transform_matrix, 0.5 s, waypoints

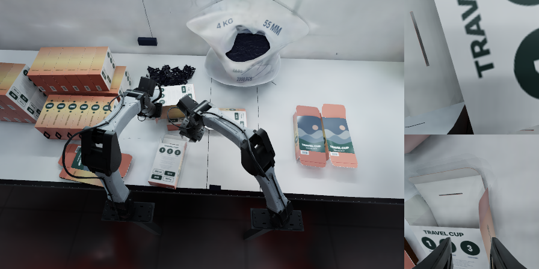R 311 83 106, 2 34 -94, -34 -88 -32, 33. L 417 238 129, 37 -4 -93, -8 -100 1, 1. Camera -171 -16 987, 49 3 -87, 5 -100 -1
right matrix: 0.941 -0.337 0.023 0.311 -0.324 -0.884 0.337 0.083 -0.093 -0.325 -0.941 0.106; gripper: 0.033
left matrix: 0.924 -0.084 0.374 0.417 -0.074 -0.996 -0.040 0.238 0.376 0.010 -0.927 0.129; gripper: 0.001

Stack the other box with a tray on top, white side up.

right matrix: 0.950 -0.312 0.024 0.314 -0.306 -0.910 0.279 0.084 -0.065 -0.272 -0.960 0.097; gripper: 0.032
left matrix: 0.924 -0.081 0.374 0.416 -0.074 -0.997 -0.032 0.241 0.376 0.001 -0.927 0.129; gripper: 0.020
